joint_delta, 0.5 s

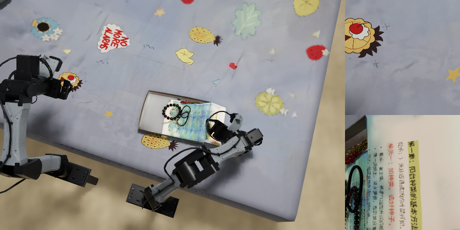R joints -41 122 84 -55 -53 -31, 378 -352 75, 51 62 -59, 3 -71 -71, 78. L joints 13 77 99 -84 6 10, 278 243 316, 47 0 -88, 1 -100 1, 98. Camera -4 -291 1366, 27 9 -96, 31 -95 0

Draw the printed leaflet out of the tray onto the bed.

R502472534457498509501 L500500500500500500501
